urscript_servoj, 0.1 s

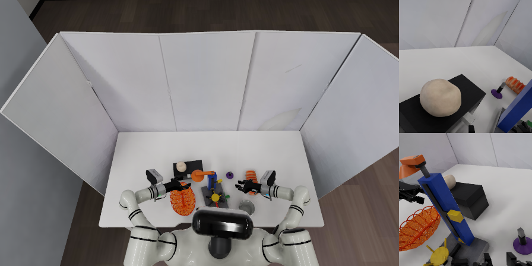R joints 17 125 -45 -66 -123 -95 103, 342 -135 100, 34 79 -52, 75 -56 -35, 25. L joints -10 -129 42 77 122 95 -107, 346 156 116, 46 -73 -51, -65 -67 36, 61. Camera -84 42 1311, 52 3 -85, 2 -100 -2
servoj([0.2894, 2.1767, -0.7929, -1.1480, -2.1432, -1.6571, 1.7992]) # right
rq_move(149) # right
servoj([-0.1810, -2.2531, 0.7286, 1.3409, 2.1279, 1.6645, -1.8686]) # left
rq_move(0) # left

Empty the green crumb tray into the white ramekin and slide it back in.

servoj([0.1091, 2.2610, -1.0794, -1.4977, -2.2046, -1.5308, 2.3470]) # right
rq_move(157) # right
servoj([-0.0155, -2.2579, 1.1065, 1.7156, 2.2171, 1.4674, -2.4503]) # left
